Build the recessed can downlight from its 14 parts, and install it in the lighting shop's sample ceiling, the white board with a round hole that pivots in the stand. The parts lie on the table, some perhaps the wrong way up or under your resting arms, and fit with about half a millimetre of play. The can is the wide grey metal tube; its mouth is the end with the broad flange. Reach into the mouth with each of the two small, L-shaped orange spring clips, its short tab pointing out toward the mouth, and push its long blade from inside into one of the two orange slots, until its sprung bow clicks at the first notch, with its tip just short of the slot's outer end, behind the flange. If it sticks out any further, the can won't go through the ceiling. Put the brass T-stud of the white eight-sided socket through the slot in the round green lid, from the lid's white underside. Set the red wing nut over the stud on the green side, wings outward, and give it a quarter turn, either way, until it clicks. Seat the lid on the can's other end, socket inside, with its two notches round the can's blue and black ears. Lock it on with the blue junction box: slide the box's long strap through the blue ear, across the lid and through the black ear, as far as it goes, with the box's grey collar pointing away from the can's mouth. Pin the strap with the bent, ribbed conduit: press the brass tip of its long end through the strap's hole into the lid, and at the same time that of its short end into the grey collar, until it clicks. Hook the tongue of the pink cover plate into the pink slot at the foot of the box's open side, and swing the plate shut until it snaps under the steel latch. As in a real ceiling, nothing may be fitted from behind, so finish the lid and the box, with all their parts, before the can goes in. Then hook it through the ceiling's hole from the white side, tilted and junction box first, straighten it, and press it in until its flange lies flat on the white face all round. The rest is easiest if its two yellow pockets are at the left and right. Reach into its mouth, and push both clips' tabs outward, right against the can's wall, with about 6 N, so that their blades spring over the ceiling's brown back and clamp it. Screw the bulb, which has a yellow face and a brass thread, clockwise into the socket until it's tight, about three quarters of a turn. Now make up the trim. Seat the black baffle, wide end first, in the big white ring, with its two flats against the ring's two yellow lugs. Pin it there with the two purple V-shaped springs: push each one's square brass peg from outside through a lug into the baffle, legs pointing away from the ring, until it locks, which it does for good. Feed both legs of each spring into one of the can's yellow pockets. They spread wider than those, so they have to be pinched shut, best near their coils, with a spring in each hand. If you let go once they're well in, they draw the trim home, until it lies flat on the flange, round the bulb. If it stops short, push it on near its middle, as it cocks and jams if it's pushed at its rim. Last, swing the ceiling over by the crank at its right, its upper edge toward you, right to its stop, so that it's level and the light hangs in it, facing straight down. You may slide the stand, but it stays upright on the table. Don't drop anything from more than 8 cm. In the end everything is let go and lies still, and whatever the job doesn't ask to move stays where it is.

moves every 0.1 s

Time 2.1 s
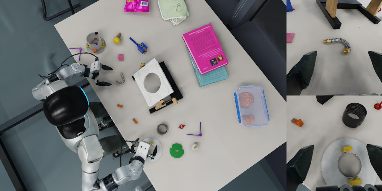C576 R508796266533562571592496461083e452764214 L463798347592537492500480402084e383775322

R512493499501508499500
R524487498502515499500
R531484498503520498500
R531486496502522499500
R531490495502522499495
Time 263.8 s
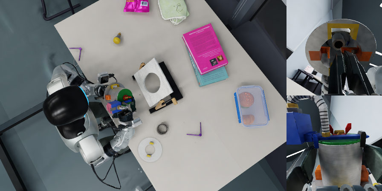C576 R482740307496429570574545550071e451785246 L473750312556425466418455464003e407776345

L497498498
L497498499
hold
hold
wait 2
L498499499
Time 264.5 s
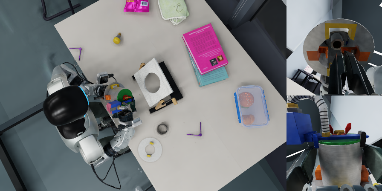C576 R482740307496429570574545550071e451785246 L473750311556425466418455465003e407775345

L495497498
L493496497
L492495496
R502501500 L494495496
R503501501 L495495497
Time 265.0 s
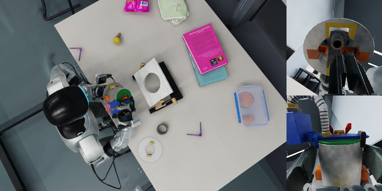C576 R481739307494428569574544552071e451785246 L472749311559426467420453463003e405775345

R503501501 L496496497500501497498
R503502501 L496497497500501497498
R502502500 L496497497
R501502500 L496498497
L497498498
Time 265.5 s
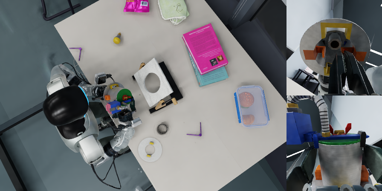C576 R482739307495428570574544551071e451785246 L471749311557425467419454463003e405775345

L498498498
hold
hold
L500500500500501501514
L500500500499501501512
L501501501499500501508
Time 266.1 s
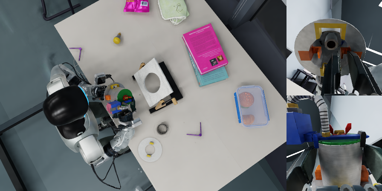C576 R482740307496429570574545550071e451785246 L470748310556425466418455465013e405775345

hold
hold
hold
L499502501
L497504502
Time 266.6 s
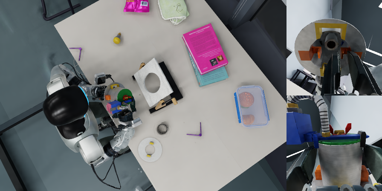C576 R482740307496429570574545550071e451785246 L470748310556424466418455465013e405775345

L496506503
L496506503
L495510505
L494512506
L496512506
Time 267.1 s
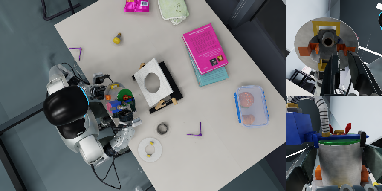C576 R482740307496429571574546549071e451785246 L467751311554423466417456466014e403774345

R499498499 L499511506
L500511506
L500511506
L500511507
L500511507
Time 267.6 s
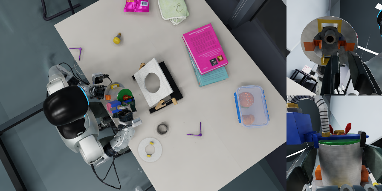C576 R482740307496429571574545550071e451785246 L466754313554423466417456467014e402774344

L500510507
L501508505
L502505504
L502504503
L503503503
L503503503
L503503503
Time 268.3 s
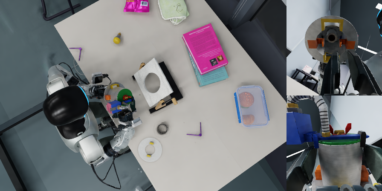C576 R482740307496429570574545550071e451785246 L465755313555423466417456466014e402774344

L502503503
L501502502
hold
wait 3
R506493500497504506490 L502501500508503499500
R512486501495508512490 L504501499515506498500
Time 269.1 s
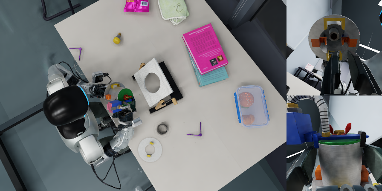C576 R483739307498430571574547549071e451785246 L466756314556425464418455464014e402774345

R515481500494511516490 L506501499520508497500
R515480500494512517490 L505501498520509497500
R515481500493512517490 L505501498521508497500
R515482501493511517490 L505501498521507497500
R515483501493511517490 L505501499522505497500
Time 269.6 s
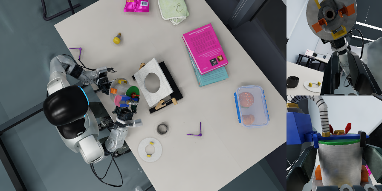C576 R491730308531442575566570527071e452785248 L469757314547441435412471462014e406766353

R517485502495511516490 L505502499523504497500
R511491501497507511490 L504501500515502498500
R501493497498504505490e565480446 L502500500507501498500
R503491496498507507490e612446447 L503500501510501498500
R505491492501507510490e601434474 L503499501510501498500
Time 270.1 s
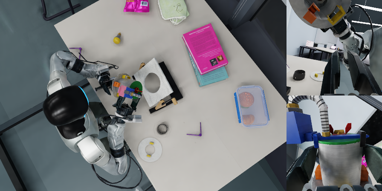C576 R493727311542454578561578513071e477776239 L470758314544454423410480461014e408761357

R515486484505511518490 L504499501514501497500
R511496487502507514490 L505500501518501496500
R504495490504503507490 L507500501522501495500
R502498492503502502490 L507501502523500494500
R499490493505502498490 L507501502523499494500
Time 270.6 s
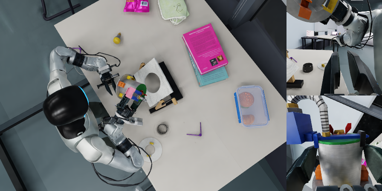C576 R497727309555463575548587508071e493762243 L472759314541476412409496459014e409755359

R498489494505501496490 L507500503523498493500
R498489494505501496490 L508499502522498493500e500489503
R499490495504501497490 L507498502522498492500e499490502
R499493496503501498490 L508498503522497491500
R499496498e505493502 L508498504523497490505
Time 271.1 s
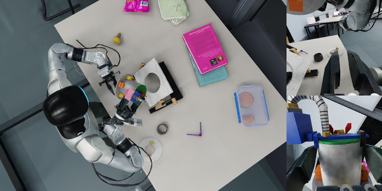C576 R497725308555459573551586511071e493762243 L474760314542500409410515459014e409750361

R499498499e505492502 L508497503522497489505
L508497503522496489500
R502504501 L508497503521496489500
R501502501 L508496504521496488500
L509496504520496487500
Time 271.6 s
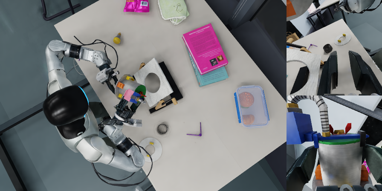C576 R497724308554458573551585512071e495761243 L476761315548524416417542464018e408744361

L509496504520496486500
Re505492502 L509495504520496486500
Re505491502 L509495504520495486500
L509495504519495485500
R503504501 L509495504519496484500
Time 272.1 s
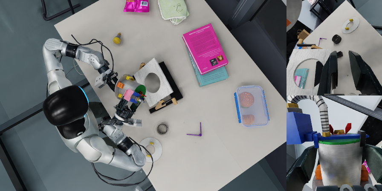C576 R497724308554458573551585512071e496759244 L479762316559537428428565475018e406739361

R501501500 L509495505519496484500
R500500500 L509494505519496484500
L509494505519496483500
Re505492503 L510494505518497482500
Re505491503 L510494505518497482500
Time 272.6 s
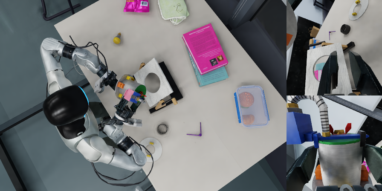C576 R497724308554457572551585511071e496758245 L482761317570540441446584492018e405737361

L509495505518497482500
R501502500 L508495505518498482500
L509495506517498482500
L509494506517498482500
L509495505517499482500
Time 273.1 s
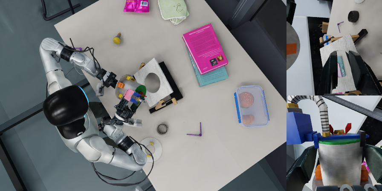C576 R497725308555458572551585511071e497757245 L484761318581534452468594513018e404737360

Re504492503 L508495504517499481500e500511500
Re504491503 L508496504517500481500e500513500
L509492505517500480500
R501502500 L509490505518501479500
L507494504517501481500
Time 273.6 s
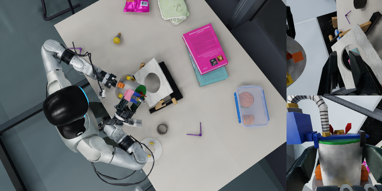C576 R497725308555458572551585511071e498755246 L487760319588523458493593536018e404742360

L506496504516502481500
L507495504516503481500
L507496505517503482500
Re503493503 L507496504517503482500
Re503493503 L506497504516503482500e502515498
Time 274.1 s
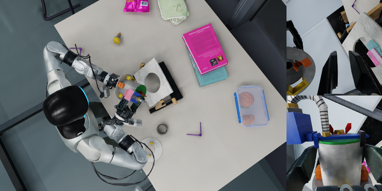C576 R497724308554458572551585511071e498755247 L488760319589510456518582555018e405746360

L506497504516504482500e502515498
R506500500497504507490 L507494504517505481500
R512498501495508513490 L507493504518505481500
R514499500494511516490 L506495504517506482500
R515502499494512516490 L506496503517506483500
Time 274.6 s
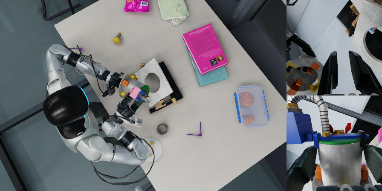C576 R501725308567471569538593502071e498757251 L490759320586498449542560568018e407752360

R516514499493512516490e479541518 L506496503517506483500
R517522499493513515490 L506496503517507483500
R513528499494511510490 L505496503516506485500
R509532500495508506490 L505496503514506487500
R506532500497505504490e470527488 L504495502512505489500
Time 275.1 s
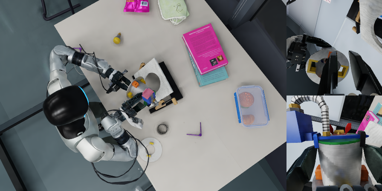C576 R507737307581492559518598489071e488772254 L492759319580494440558536573018e410754360

R501519502e475521494 L504495503507503492500
R500514503500501501490 L503495503506502493500
R500511503500500500490 L503494503506502493500
R499516503499500502490 L503494502506502493500
R498513503 L503494502505502494500
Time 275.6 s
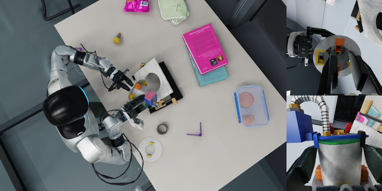C576 R508747307583498556512598486071e479778250 L492760320576493435565524573018e412755360

R498510503500500500490e489506497 L503494502504501495500
R498508503e491505498 L503494503504501495500
R498506503501500501490 L503494502503500495500
R498505502 L504493502503500495500e505493503
R498506502 L503493502503501496500e506491503
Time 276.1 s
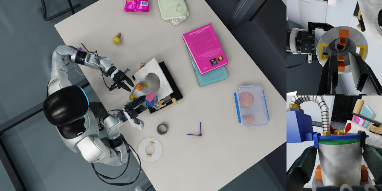C576 R509751307584499554511598485071e476780248 L492759319574494433567517572018e413754360

R497506503501499501490 L503495503502500497500
R497504503 L502495504
R496501503 L503493504500499497500
R496499503 L503493503
R496498503 L502495502
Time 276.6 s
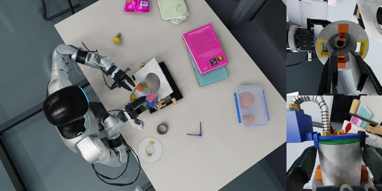C576 R509753307585500553510598485071e475780248 L493759320574493433567516572018e413753361

R496498503 L501496501
R496498503 L501498501
R497498503
R498498502
hold
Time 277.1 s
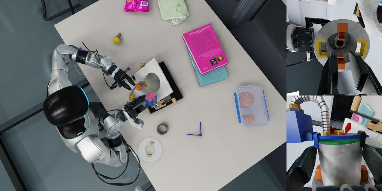C576 R508753308584499555510598486071e475780248 L493758320574493433567515572018e414753361

hold
hold
L506499494
L511497489500499501500
L514498487
